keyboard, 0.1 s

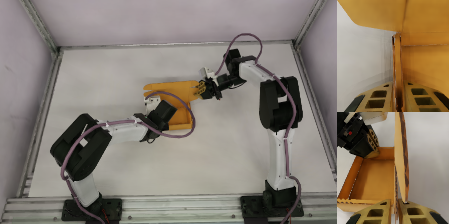R 85 843 551, -90 40 -15, -15 3 99, 5. L -79 910 476, -5 78 63, 100 0 9, 6. Camera 943, -2 87 48, 100 3 0

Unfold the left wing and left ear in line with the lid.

R> z7 L> x3
